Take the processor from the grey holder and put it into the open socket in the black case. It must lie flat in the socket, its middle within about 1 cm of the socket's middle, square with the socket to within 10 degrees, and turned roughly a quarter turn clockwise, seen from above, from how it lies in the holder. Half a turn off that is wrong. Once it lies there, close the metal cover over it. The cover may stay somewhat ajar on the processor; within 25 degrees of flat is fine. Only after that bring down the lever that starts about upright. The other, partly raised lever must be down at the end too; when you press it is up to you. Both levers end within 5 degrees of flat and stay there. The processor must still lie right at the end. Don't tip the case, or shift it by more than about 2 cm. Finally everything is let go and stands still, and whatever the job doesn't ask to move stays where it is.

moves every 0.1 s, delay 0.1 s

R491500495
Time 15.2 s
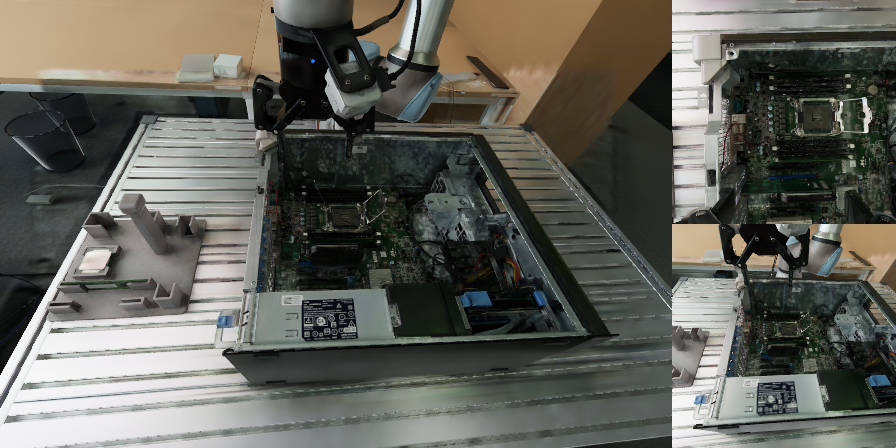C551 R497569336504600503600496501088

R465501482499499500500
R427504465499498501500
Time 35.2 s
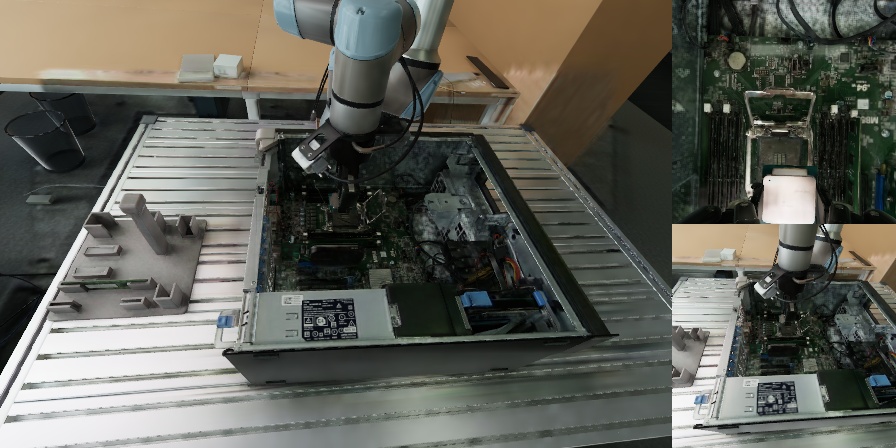C551 R512609352500600500506500400045

R503505502
hold
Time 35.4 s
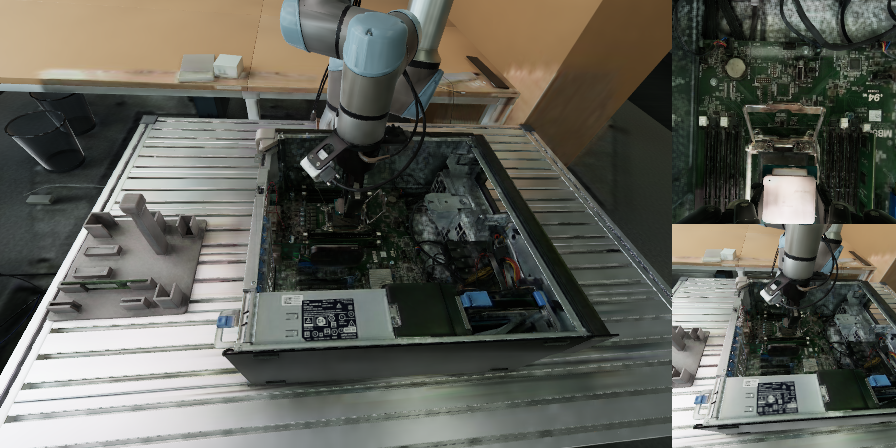C551 R514612352500600500506500400045

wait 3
R500504500
R500508500
R500510499
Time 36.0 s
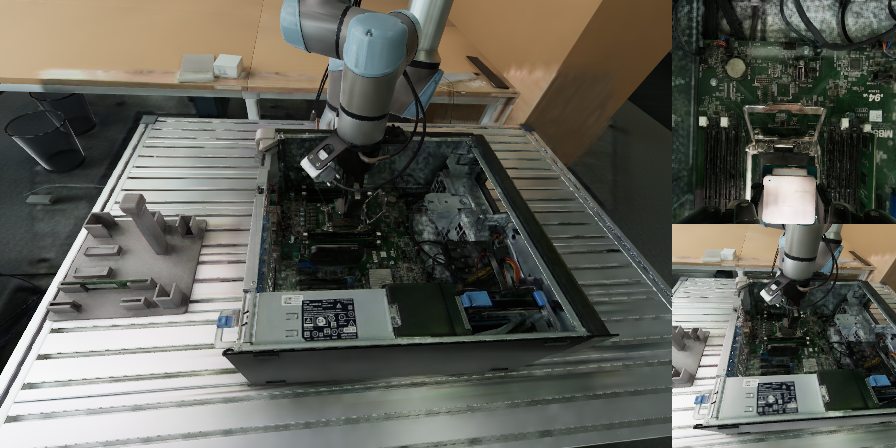C551 R514613352500600500506500400045

R500509500
R500507500
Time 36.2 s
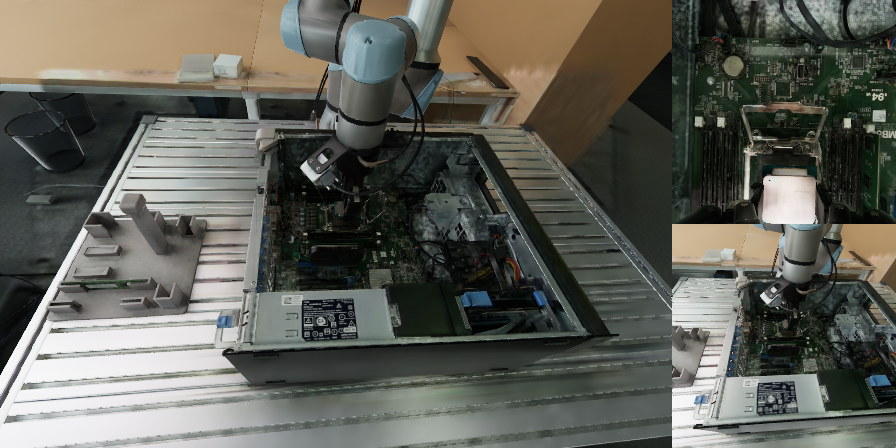C551 R514615352500600500506500400045

R500507500
R500506499
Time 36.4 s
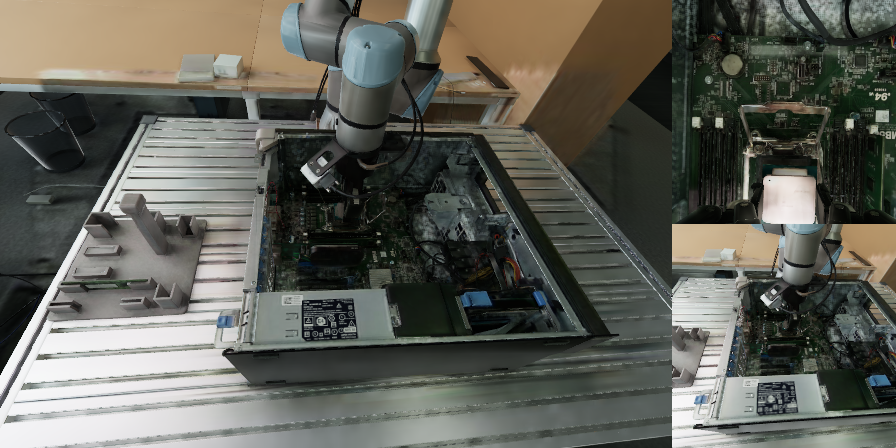C551 R514616352500600500506500400045

R500506500
R500505500
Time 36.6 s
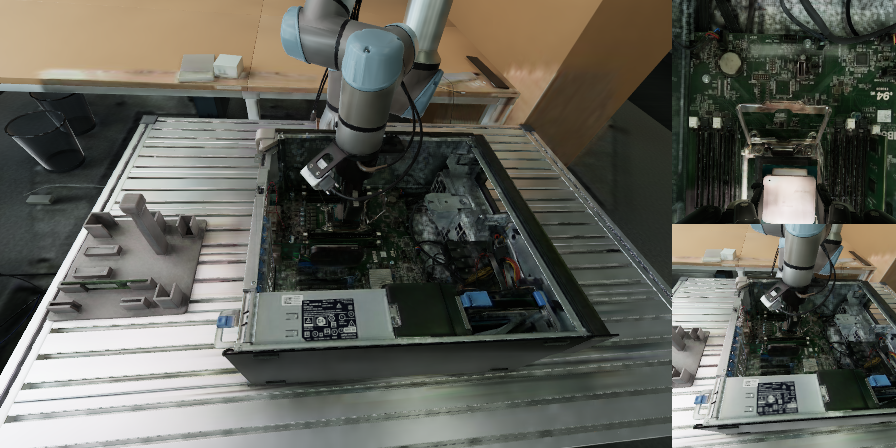C551 R514617352500600500506500400045

R501505500
R500505499
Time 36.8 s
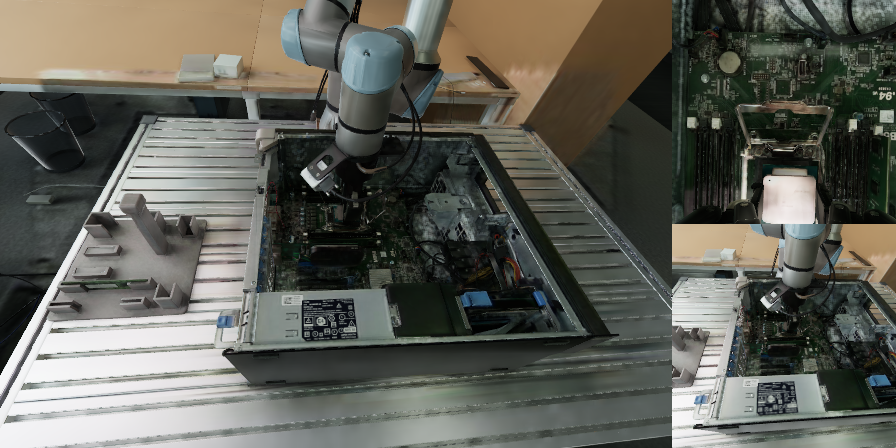C551 R514618352500600500506500400045

R500504500
R500503500
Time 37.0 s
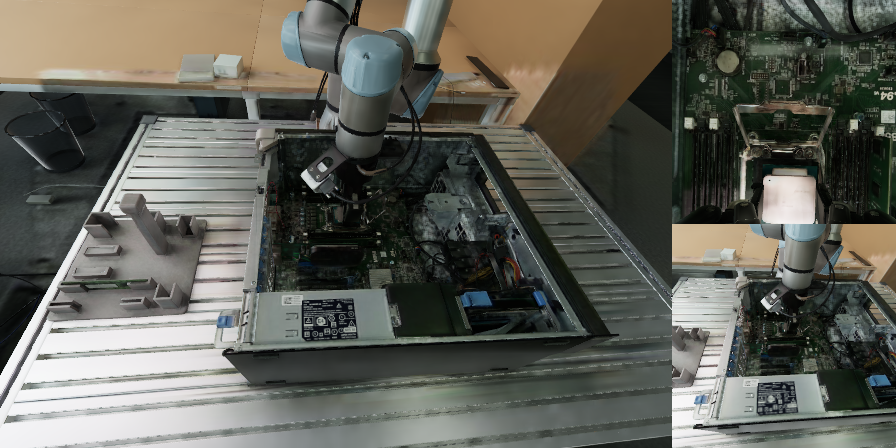C551 R514619352500600500506500400045

R500503500
R500503499
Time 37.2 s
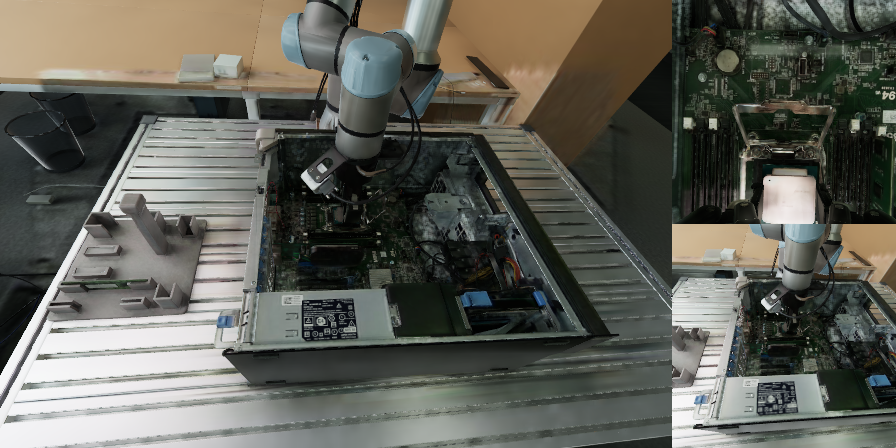C551 R514619352500600500506500400045

R500503500
R500503500
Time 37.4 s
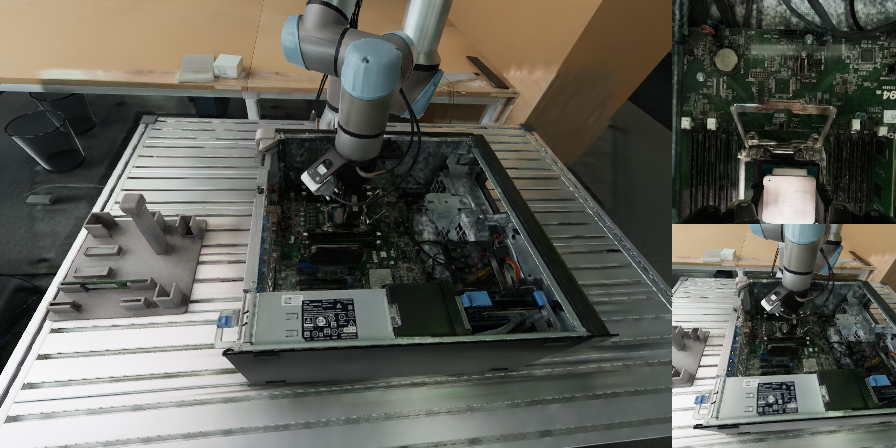C551 R514620352500600500506500400045

R500502501
R500501501
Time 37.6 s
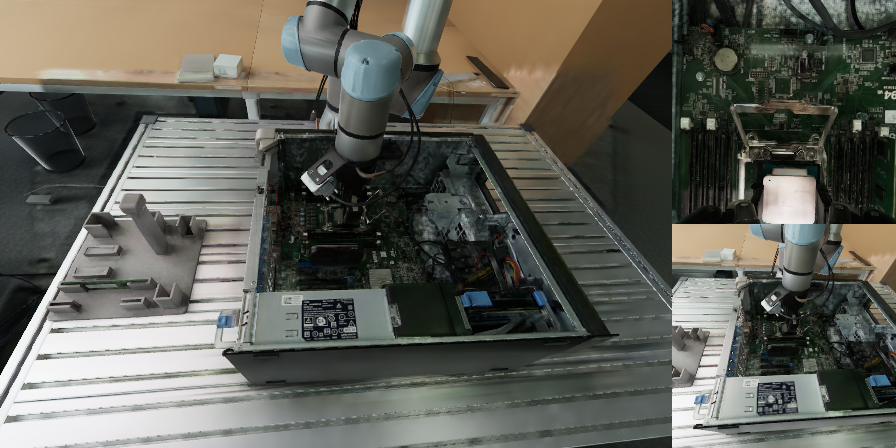C551 R514620352500600500506500400045

R500500502
R500500503
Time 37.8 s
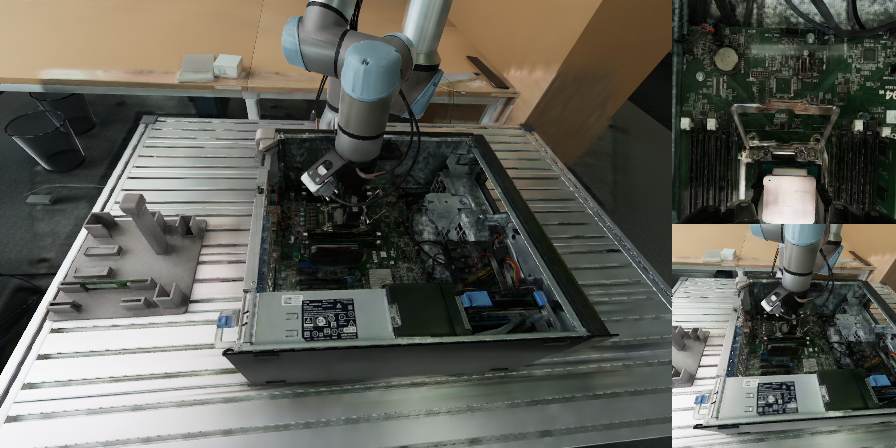C551 R514620353500600500506500400045

R500500503
R500500503
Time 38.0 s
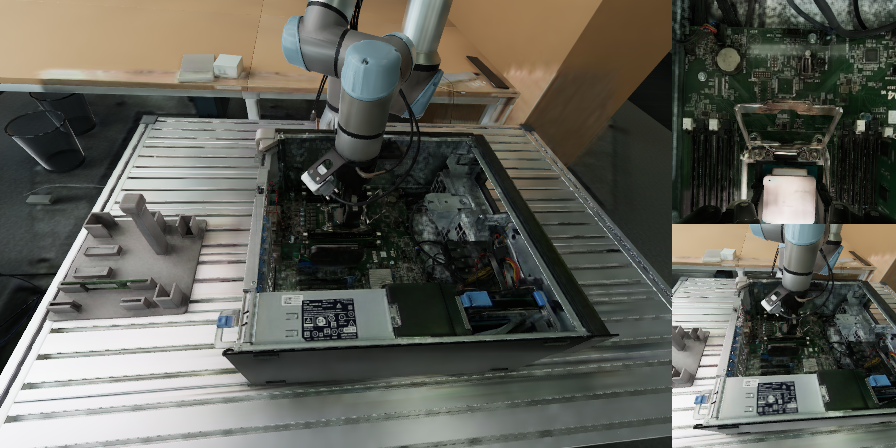C551 R514620353500600500506500400045

hold
hold
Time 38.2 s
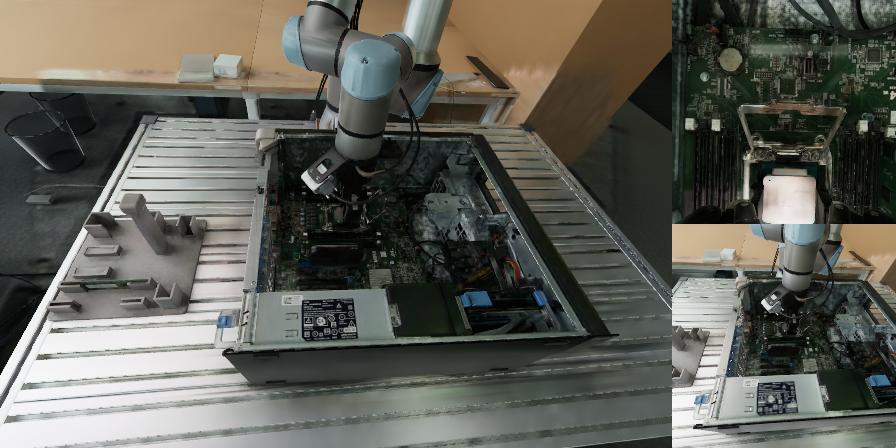C551 R514620354500600500506500400045

hold
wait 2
R500500500500499500514
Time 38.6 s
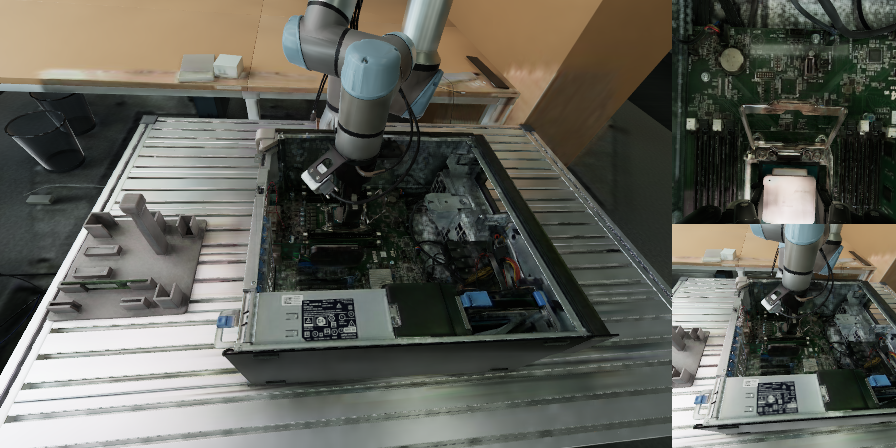C551 R514620354500600500506500400045

R500500500500499500505
R500500500500499500505
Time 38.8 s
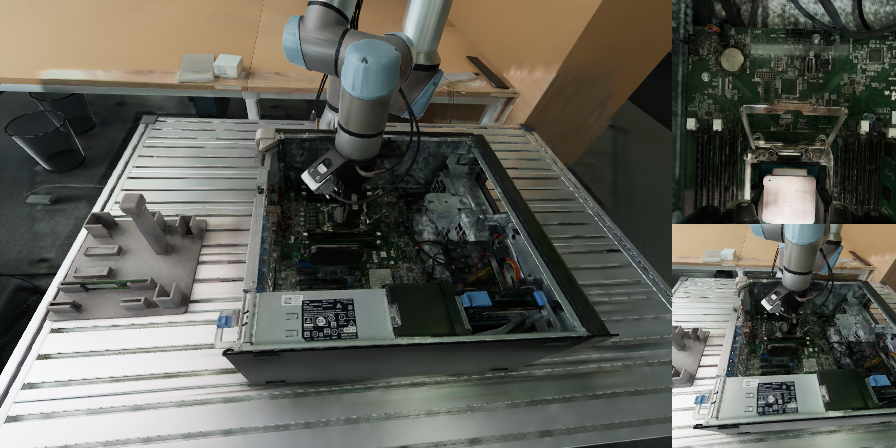C551 R514620354500600500507500400047

hold
hold
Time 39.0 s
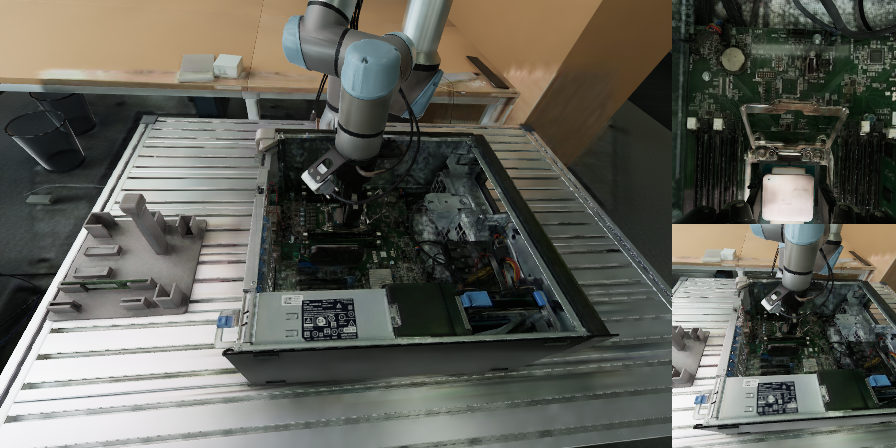C551 R514620354500600500507500400050

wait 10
R505494499
R520480497
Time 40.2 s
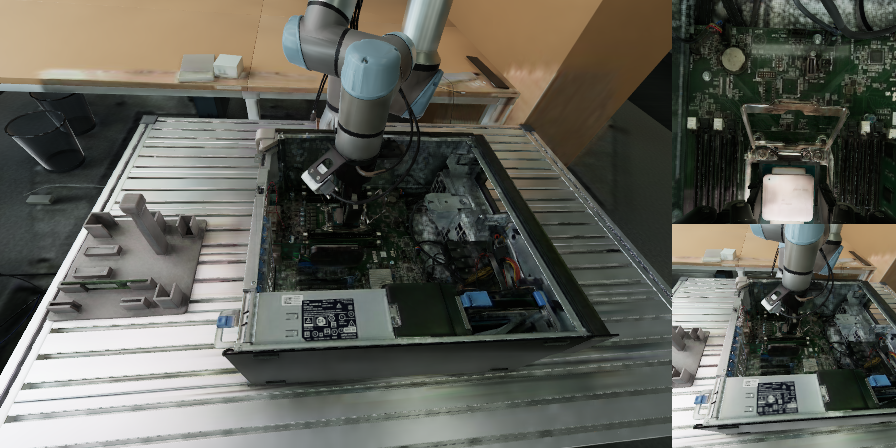C551 R514620354500600501508501400049

R538462497
R551450500
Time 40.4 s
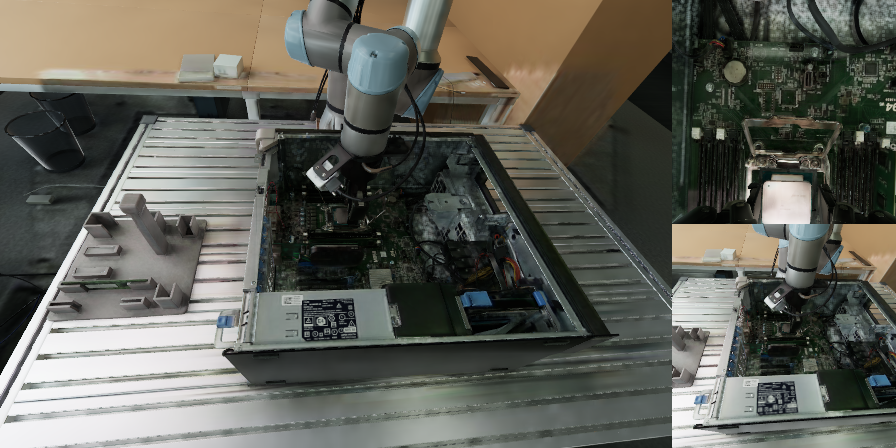C551 R518616353500600501508501400049

R550450506
R536463507
